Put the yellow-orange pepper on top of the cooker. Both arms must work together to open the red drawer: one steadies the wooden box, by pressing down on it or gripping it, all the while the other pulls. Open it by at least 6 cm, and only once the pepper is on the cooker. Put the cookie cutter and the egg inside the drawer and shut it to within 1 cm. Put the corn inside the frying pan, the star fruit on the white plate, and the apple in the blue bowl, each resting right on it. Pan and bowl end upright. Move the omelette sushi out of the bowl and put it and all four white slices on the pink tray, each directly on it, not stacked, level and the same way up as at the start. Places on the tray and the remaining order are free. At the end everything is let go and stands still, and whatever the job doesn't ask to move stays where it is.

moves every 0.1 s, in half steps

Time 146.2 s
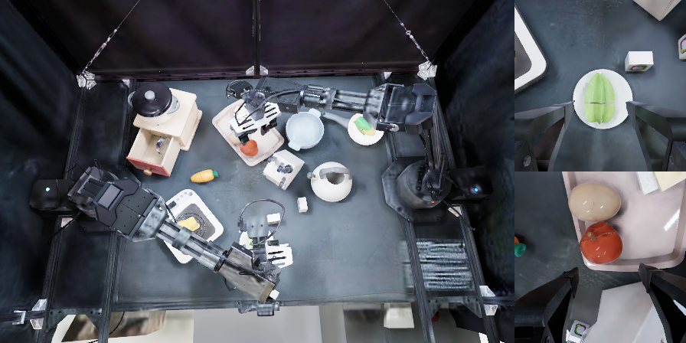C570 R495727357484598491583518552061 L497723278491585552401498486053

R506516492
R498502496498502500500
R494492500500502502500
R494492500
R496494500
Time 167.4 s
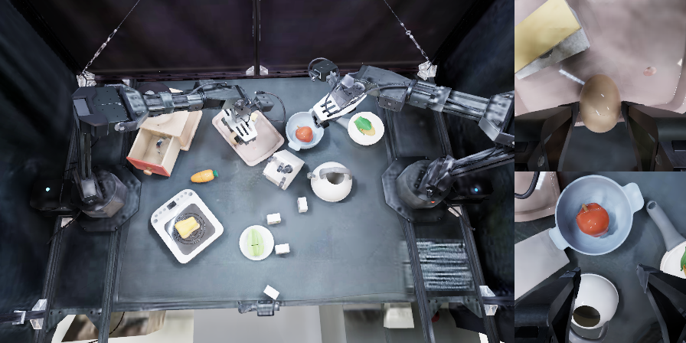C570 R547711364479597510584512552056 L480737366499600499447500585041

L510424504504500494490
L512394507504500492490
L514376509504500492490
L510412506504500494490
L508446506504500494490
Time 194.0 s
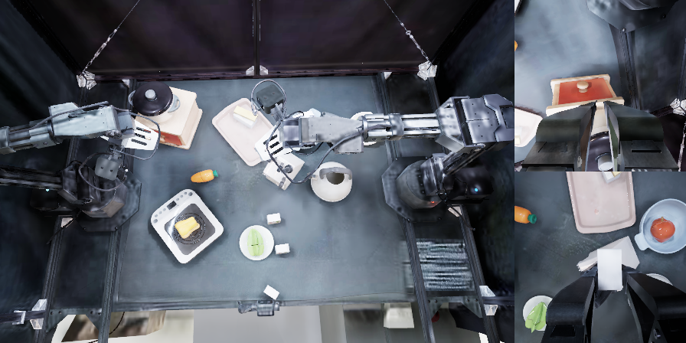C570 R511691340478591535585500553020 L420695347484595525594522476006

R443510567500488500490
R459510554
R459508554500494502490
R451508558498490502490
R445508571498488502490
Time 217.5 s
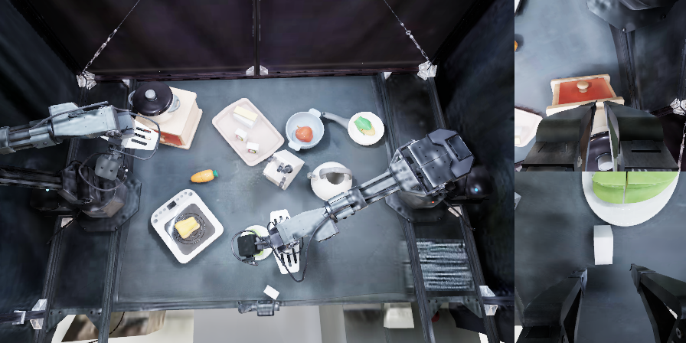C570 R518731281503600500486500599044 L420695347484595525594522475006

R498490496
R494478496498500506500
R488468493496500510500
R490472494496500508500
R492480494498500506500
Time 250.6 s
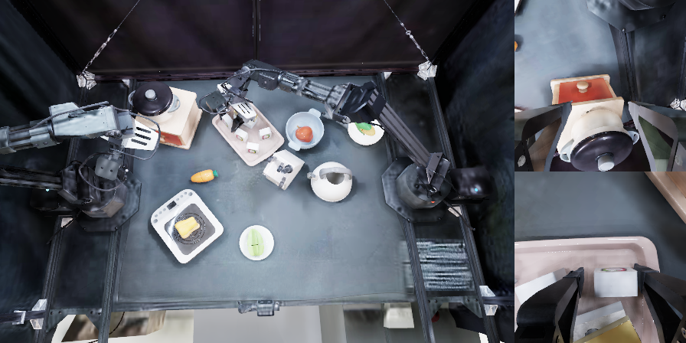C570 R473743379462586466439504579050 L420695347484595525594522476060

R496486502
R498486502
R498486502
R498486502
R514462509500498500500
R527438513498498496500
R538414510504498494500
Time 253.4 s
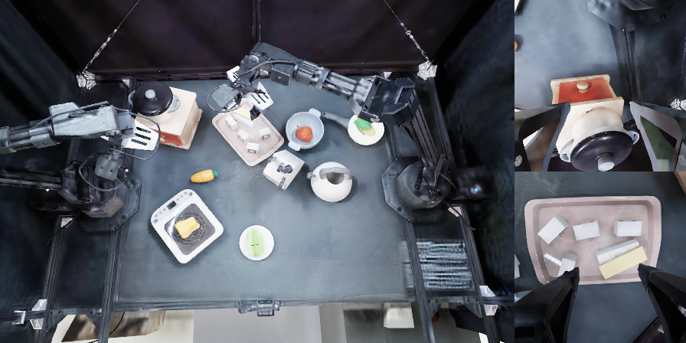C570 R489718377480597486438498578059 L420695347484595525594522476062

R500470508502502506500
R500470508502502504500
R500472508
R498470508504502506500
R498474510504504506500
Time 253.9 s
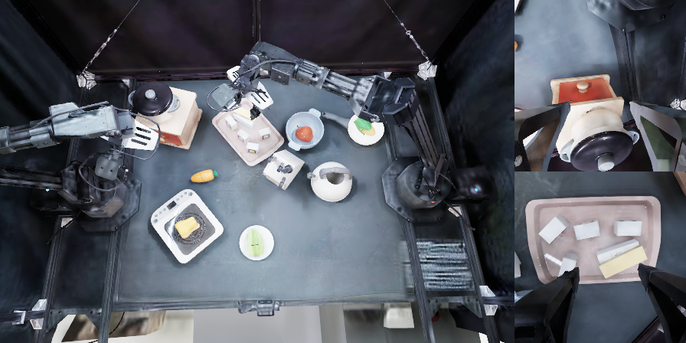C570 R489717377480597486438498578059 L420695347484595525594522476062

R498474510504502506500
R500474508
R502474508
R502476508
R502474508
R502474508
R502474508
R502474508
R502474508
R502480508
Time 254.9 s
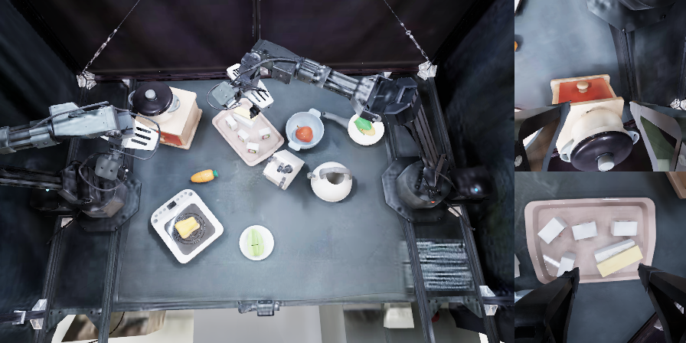C570 R489715377478597487438496578059 L420695347484595525594522476062

R502490506
R500494504
hold
hold
hold
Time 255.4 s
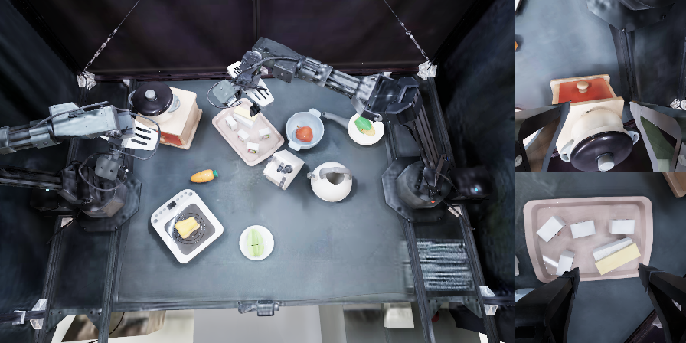C570 R489714378478597488438496579059 L420695347484595525594522476062

hold
hold
hold
hold
hold
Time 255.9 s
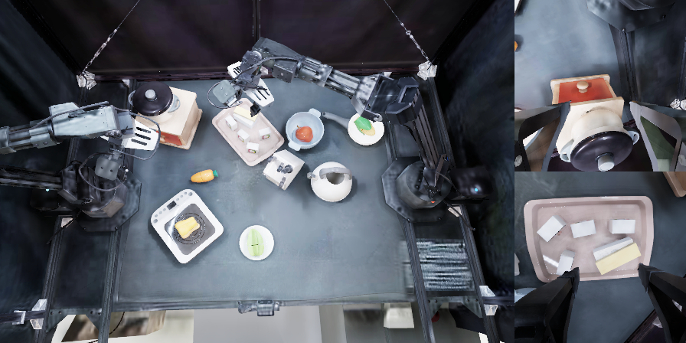C570 R489714378478597488438496579059 L420695347484595525594522476062

hold
hold
hold
hold
hold
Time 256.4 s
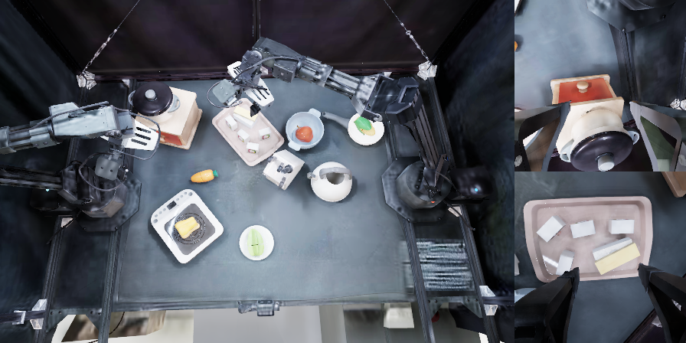C570 R489714378478597488438496579059 L420695347484595525594522476062

done
